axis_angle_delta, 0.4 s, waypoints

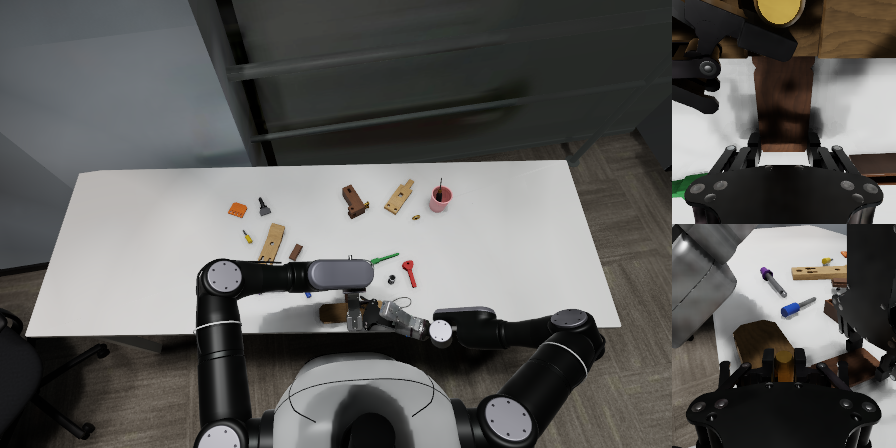R 304 -10 51, 37 89 -25, 92 -38 -1, 16. L 405 -5 19, 25 1 -97, -2 100 0, 37. Camera 59 29 1159, 43 0 -90, -5 -100 -2

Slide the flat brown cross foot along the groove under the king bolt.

right position: 0.0 0.0 -0.1; rotation: -0.46 0.63 -0.63 0.1; gripper: 0.0
left position: -0.6 0.0 0.0; gripper: 0.0
